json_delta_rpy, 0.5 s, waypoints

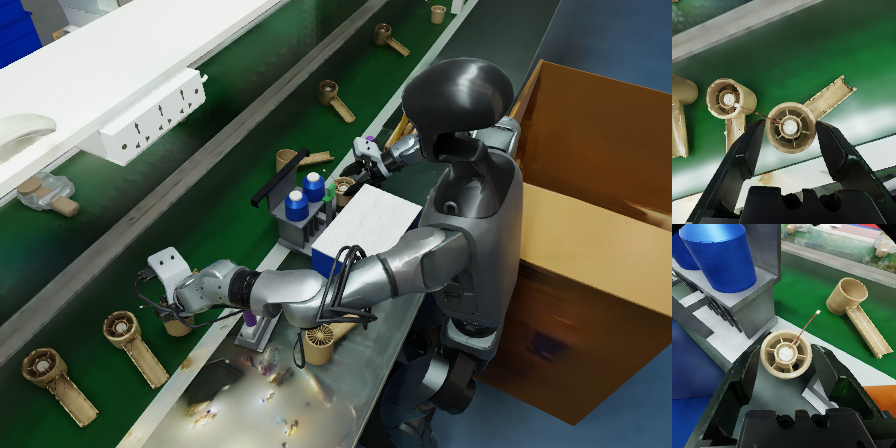R 296 -148 57, 70 49 -51, 58 -82 1, 56. L 416 299 66, 63 -11 -77, -31 -94 -12, 56. Camera -78 568 801, 33 -59 -74, -87 -48 0

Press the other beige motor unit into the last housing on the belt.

{"right": {"position": {"x": 28.4, "y": -4.4, "z": 65.1}, "rotation": {"roll": 2.9, "pitch": -3.9, "yaw": -6.0}, "grip": 0.19}, "left": {"position": {"x": 0.8, "y": 0.3, "z": 0.3}, "rotation": {"roll": 0.3, "pitch": 0.2, "yaw": 0.1}, "grip": 0.87}}
